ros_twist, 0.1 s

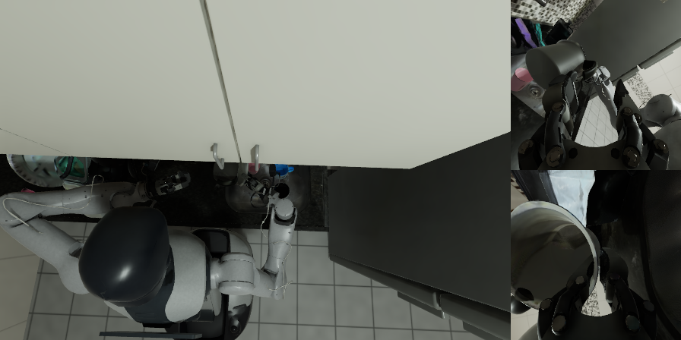R 383 -235 278, 63 75 -19, -13 -14 -98, 6. L 323 -26 450, 29 -95 6, -62 -13 78, 46. Camera 158 -301 1424, 22 1 -98, 4 -100 0

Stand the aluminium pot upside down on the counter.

right_twist: {linear: {x: 0.002, y: 0.014, z: 0.020}, angular: {x: 0.36, y: 0.06, z: -0.13}}
right_gripper: {position: 0.000}
left_twist: {linear: {x: 0.014, y: -0.136, z: -0.021}, angular: {x: -0.26, y: 0.03, z: 0.01}}
left_gripper: {position: 0.045}
